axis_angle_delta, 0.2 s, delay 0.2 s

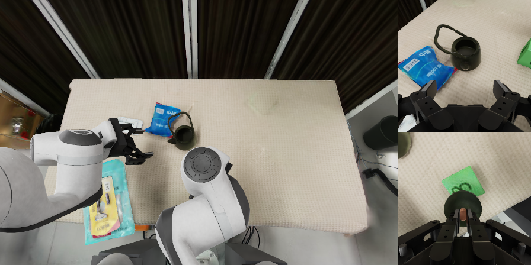R 276 -23 144, -1 0 -100, -50 -87 1, 10. L 429 177 125, 33 -63 -71, -88 -47 0, 85. Camera 180 -25 873, 37 2 -93, 5 -100 -1

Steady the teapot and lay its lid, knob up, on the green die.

right position: -0.1 0.0 0.1; rotation: 0.74 -0.63 0.25 0.1; gripper: 0.0
left position: -0.6 0.8 0.9; rotation: 0.79 0.51 0.34 0.1; gripper: 8.5
